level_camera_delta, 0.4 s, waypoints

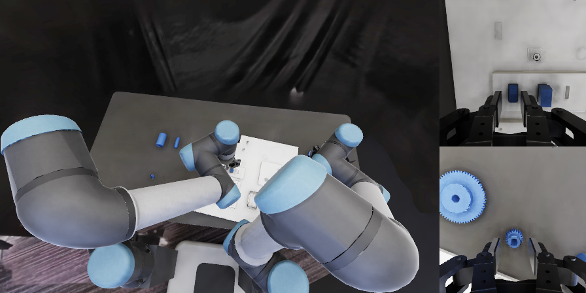R 407 900 344, 0 100 0, 20 0 -98, 31. L 29 904 351, -2 100 0, 97 2 -23, 21. Camera 951, 2 90 44, 100 -2 0

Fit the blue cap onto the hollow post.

R500500500500500500499 L502487501500500499507
